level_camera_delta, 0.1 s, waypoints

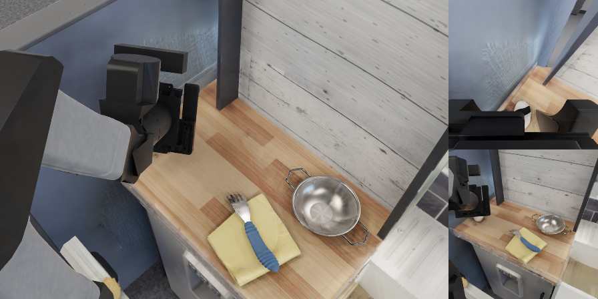R -92 574 436, 15 60 79, 98 0 -18, 64. Camera 598, 0 82 57, 100 0 0

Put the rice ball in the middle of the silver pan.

R501504507500500499501
